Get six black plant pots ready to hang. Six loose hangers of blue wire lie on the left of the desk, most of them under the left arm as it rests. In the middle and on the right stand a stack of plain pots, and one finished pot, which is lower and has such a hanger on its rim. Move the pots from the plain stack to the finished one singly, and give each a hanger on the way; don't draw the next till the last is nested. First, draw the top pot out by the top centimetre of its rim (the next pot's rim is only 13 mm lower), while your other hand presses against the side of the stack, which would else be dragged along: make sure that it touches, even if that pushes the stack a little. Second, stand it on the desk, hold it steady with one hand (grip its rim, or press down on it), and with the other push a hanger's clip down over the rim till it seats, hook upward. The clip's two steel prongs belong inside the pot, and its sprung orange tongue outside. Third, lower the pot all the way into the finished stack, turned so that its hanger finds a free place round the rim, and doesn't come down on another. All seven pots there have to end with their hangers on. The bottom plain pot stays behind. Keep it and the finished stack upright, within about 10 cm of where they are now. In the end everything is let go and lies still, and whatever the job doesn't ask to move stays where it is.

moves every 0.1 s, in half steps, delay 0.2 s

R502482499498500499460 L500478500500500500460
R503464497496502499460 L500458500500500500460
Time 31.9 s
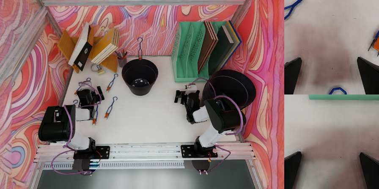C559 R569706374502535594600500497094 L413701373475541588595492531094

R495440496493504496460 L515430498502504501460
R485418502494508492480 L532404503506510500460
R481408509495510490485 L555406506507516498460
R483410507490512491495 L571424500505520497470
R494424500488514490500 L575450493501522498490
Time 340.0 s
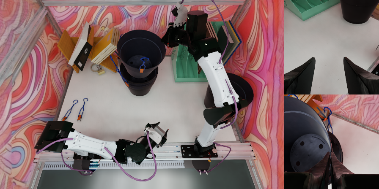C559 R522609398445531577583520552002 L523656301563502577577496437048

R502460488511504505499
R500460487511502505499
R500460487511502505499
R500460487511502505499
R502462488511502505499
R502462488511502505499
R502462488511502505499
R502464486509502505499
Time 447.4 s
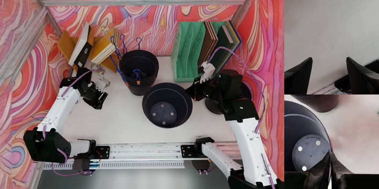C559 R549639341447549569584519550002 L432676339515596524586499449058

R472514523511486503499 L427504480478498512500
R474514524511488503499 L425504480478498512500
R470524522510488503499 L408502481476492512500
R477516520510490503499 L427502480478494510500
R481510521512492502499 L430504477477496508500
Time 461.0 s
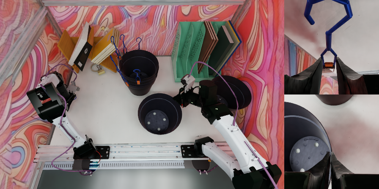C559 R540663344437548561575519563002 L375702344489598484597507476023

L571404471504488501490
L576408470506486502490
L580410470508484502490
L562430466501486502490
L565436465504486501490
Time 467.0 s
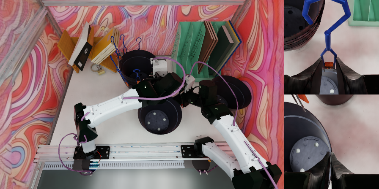C559 R540663344437548561575519563002 L522642356506545589598480503023

L473502515510484509490
L471506514509484511490
L471508514509484511490
L471508512509486513490
L471510512509486513490
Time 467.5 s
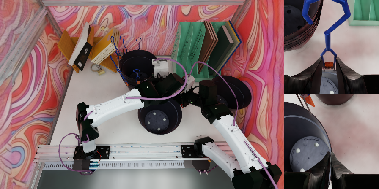C559 R540663344437548561575519563002 L523643356506545589598480503023

L471514512509486513490
L472516510508486515490
L472518510508486515490
L472516510508486515490
L470512510509486513490
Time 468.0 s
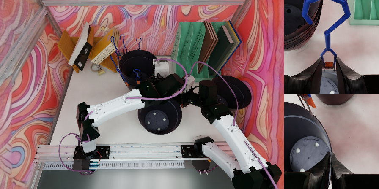C559 R540663344437548561575519563002 L523644356506545589598481503023

L470510510509486513490
L468508509509486513490
L470506510509486511490
L470506510509486511490
L470506510509486511490
L470506510509486511490
L467508511509486513490
L472504510509486511490
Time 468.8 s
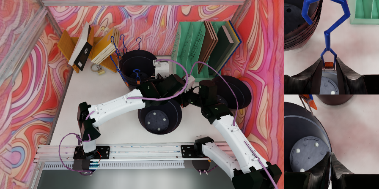C559 R540663344437548561575519563002 L523646357505546589598482504023

L477496508508488507490
L481494507507490506490
L481496507507492506490
L483496507505492506490
L484496506505492506490
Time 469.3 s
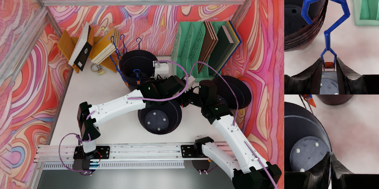C559 R540663344437548561575519563002 L521647357502545589599485506023

L484496506505492504490
L484496506505492504490
L484496506505492504490
L484496506505492506490
L484496506505492506490
L486496504505492504490
L487498502505494504490
L489498503503494503490
L489498503503494503490
L488494505503494503490
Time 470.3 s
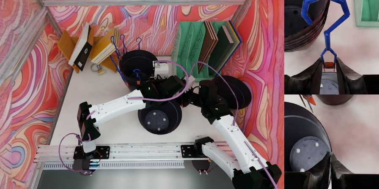C559 R540663344437548561575519563002 L521647357500544590599486507023

L489496503503494503490
R497502503 L489496503503494503490
R496502505 L489496503503496503490
R494504507 L489496503503496503490
R495504511 L489496503503496503490
R495502511 L491496503503496503490
R497500511 L491496503503496503490
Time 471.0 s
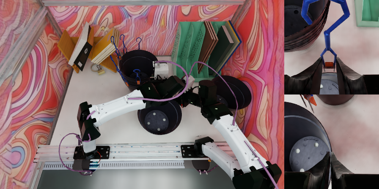C559 R539663344436548561575519563002 L521647357500544590599486507023

R497498510 L491496503503496503490
R500498508 L491496502503496503490
R500498508 L491496502
R500498506 L491496502
R500500506 L491496502
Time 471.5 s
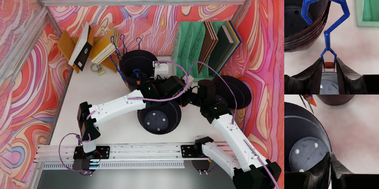C559 R539664345436548560575519564002 L520647357500543590599486507023

R501500504 L491496502
R501500504 L493496502
R501500504 L493498502
R499500504 L494498500
R499500504 L494498500
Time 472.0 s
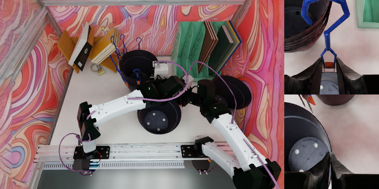C559 R539664345436548560575519563002 L520646358499543590599486508023

R501500504 L494498500
R501500504 L494498500
R501500504 L494498500
R501500504 L496498501
R501500504 L494498500
R501500504 L494498500
R501500504 L494498500
R501500504 L494498500
L496498501
L496498501
L496498501
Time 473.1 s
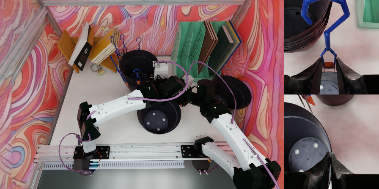C559 R539664346437548561575519563002 L520646358499543590599486508023

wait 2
R499504498
R499504498
R501504498
R501504498
R501504498
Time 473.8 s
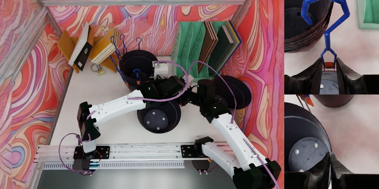C559 R539663346437547561575519563002 L520646358498542591599487508023

R499504498
R501504498
R501504498
R501504498 L502502499
R499504498 L504506499
R499504498 L505510497499500502490
R499504498 L504514499
R501504498 L504518499497500503490
R501504498 L504522499
R501504498 L505526497496500505490
R501504498 L505528497
R501504498 L505528497496500505490
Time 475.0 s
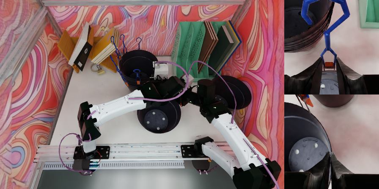C559 R539663346437547561575519563002 L519648358497543590599489509023

R499504498 L505530497496500505490
R499504498 L506536495496502507490
R499504498 L506538495496502507490
L506542493495502509490
R499502498 L507548492495502511490
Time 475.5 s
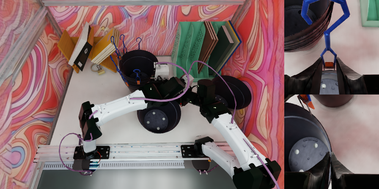C559 R539663346437548561576519563002 L520649358496543590599490509023

R499502498 L509548490495502511490
R499502498 L507548490495502511490
R499502496 L505550491493502510490
R499502496 L503550490493502510490
R497500495 L501570484487506515490
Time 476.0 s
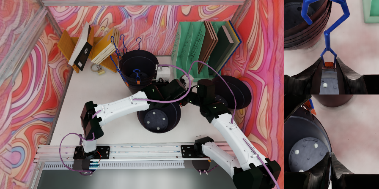C559 R539664346437548562576519562002 L521653357495544590599494508023

R497500497 L500586479482506518490
R497496497 L500584479482506518490
R498492499 L497590476479508521490
R496490499 L495598474477510522490
R498490499 L494606471474510526490
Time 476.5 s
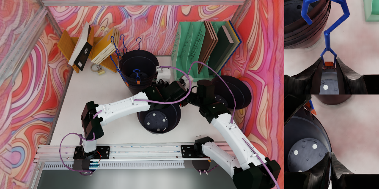C559 R539665346438549561576520562002 L521655357495544590600495508023

R496490499 L495608469474510526490
R498490499 L497598470474510524490
R496490499 L495598467472510523490
R498490499 L494604465472510525490
R496490499 L492608464472512525490
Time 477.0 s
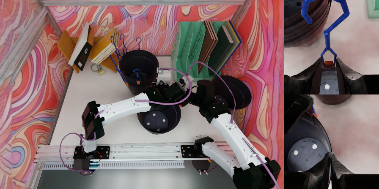C559 R539665346438549561576520562002 L521658357494545589600497508023

R496490499 L492612462469512526490
R496490499 L492612462469512526490
R498490499 L490612464467512526490
R498490499 L490612464467512526490
R496490499 L490612464467512526490
R496490499 L490612464467512526490
R496490499 L490612464467512526490
R498490499 L490612464467512526490
R496490499 L490612464467512526490
R496490499 L490612464467512526490
R496490499 L490612464467512526490
R496490499 L490612464467512526490
R498490499 L490612464467512526490
R496490499 L490612464467512526490
R498490499 L490612464467512526490
R496490499 L490612464467512526490
R498490499 L490612464467512526490
R496490499 L490612464467512526490
R496490499 L490612464467512526490
R496490499 L490612464467512526490
R496490499 L490612464467512526490
R498490499 L490612464467512526490
R498490499 L490612464467512526490
R496490499 L490612464467512526490
R496490499 L490612464467512526490
R496490499 L490612464467512526490
R498490499 L490612464467512526490
R496490499 L490612464467512526490
R496490499 L490612464467512526490
R496490499 L493582473475508520490
R496490499 L495554482484506512490
R496490499 L495552482484506512490
R496490499 L499526489492504506490
R496490499 L501498496500502500490
R496490499 L501496496
R498490499 L501498496498502499526
R498490499 L501498496498502499526
R498490499 L501498496498502499524
R498492499
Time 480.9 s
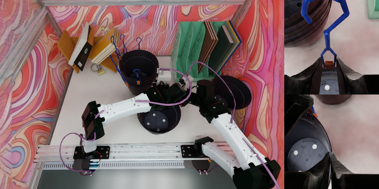C559 R539665346438549561576520562002 L521658357494544589600498508046

R499492502
R499494502 L503498497
R499494502 L503498497
R499494502 L504490487499508498500
R499494502 L505484476499514498500
R499494502 L505474462499524498500
R499494502 L505462447499530496500
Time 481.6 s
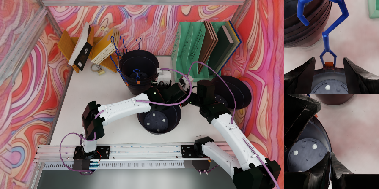C559 R539664346437549561575520563002 L520658356494545589600500507048

R499494502 L510446438500538492500
R499494502 L514436433499544489500
R499494502 L491440439499548489500
R499494502 L468446445497550489500
R499494502 L472462462498540491500
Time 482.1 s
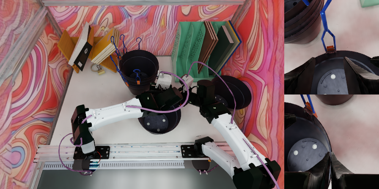C559 R539664346437549561575520563002 L519652346511546588599501487048

R499494502 L464466481499534489500
R499494502 L457478496500528487500
R499494502 L438498505497526491500
R499494502 L427494505499526489500
R499496502 L432480505500526485500
